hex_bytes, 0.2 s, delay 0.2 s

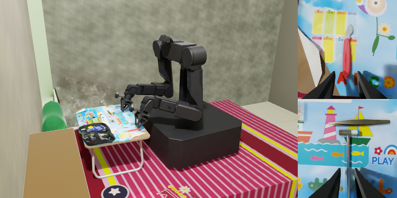R -196 770 1875, -40 90 -17, -39 1 92, 25. L -73 760 1589, -41 89 -18, -40 0 91, 38. Base. Camera 796, 0 34 94, 100 0 0

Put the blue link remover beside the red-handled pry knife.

9CA60488F86C83478D477A7573F8DF8177DD7A89BF800800800
